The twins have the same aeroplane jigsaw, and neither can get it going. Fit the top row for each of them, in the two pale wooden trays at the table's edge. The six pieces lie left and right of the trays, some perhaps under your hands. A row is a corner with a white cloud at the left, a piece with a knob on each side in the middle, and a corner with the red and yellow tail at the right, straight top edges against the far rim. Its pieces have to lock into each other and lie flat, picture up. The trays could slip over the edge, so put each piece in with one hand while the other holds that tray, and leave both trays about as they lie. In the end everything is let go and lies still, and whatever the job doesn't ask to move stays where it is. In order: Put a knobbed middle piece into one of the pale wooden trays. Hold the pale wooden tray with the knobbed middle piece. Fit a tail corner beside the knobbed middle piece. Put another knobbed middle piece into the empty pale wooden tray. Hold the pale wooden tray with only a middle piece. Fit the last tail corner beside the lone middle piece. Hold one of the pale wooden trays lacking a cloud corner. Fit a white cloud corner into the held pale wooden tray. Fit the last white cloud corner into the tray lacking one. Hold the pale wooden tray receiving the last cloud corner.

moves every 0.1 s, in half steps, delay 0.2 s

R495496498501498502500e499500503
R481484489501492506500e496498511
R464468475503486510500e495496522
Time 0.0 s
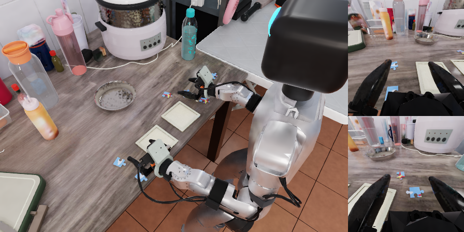C551 R512671427415523547549505587078e588659382 L474667352427522564566501575078e549653302

R447452459503478514500e493494537
R436444442500470518500e490490547
R433442426498464519500e486484553
R439450416496462515500e485478561
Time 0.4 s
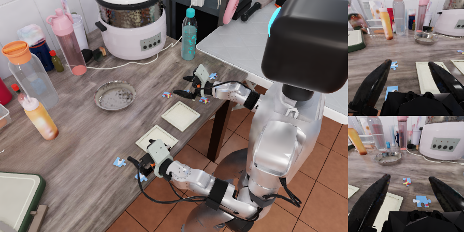C551 R505665423409517539540505591078e587658387 L474667352427522564566501575078e549653302

R447468410493460508500e484472563
R461484415491462500500e486464567
R476504427488468490500e486458567
R494528445488476479500e489450565
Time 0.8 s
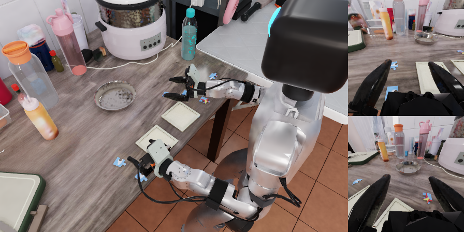C551 R495656409402510516516507598078e585654398 L474667352427522564566501575078e549653302

R508546470488486470500e491446560
R521562498489496463500e494440556
R534568534492510460500e498438552
R548574561494520456500e504436545
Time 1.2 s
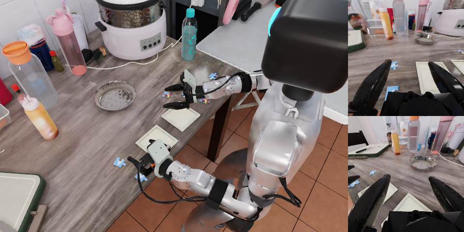C551 R494660400403523500502509600078e583645409 L474667352427522564566501575078e549653302

R556566584498530459500e507438537
R564558596499536461500e509442529
R568546603501540466500e511448523
R568534603503542470500e513454518
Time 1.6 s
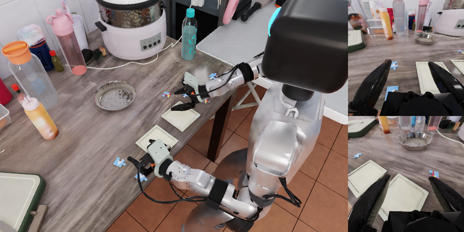C551 R503673409413548509515508599078e583634417 L474667352427522564566501575078e549653302

R560520591502538477500e511462513
R547510575503532483500e509470509
R529500555505522491500e507480505
R510494535504512498500e504492503
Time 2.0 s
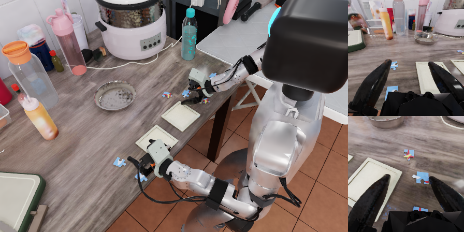C551 R515680423427563526536502593078e585626421 L474667352427522564566501575078e549653302

R499488525504508503500
R493486523504506505500
R493484521504506505500
R492484520503506505500
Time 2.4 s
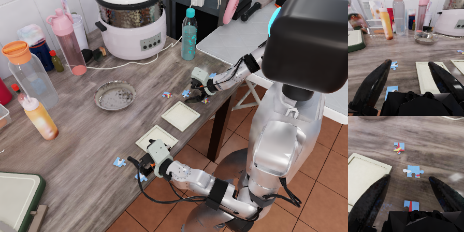C551 R518682426432567530540500592078e586624421 L474667352427522564566501575078e549653302

R492484520503506505500
R494486516502504504500
R496492511
R498496505
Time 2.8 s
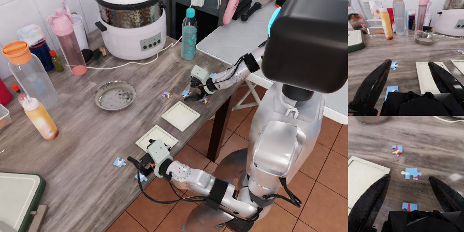C551 R518680428431565532542500591078e586624421 L474667352427522564566501575078e549653302

R496496502
R497496499
hold
hold
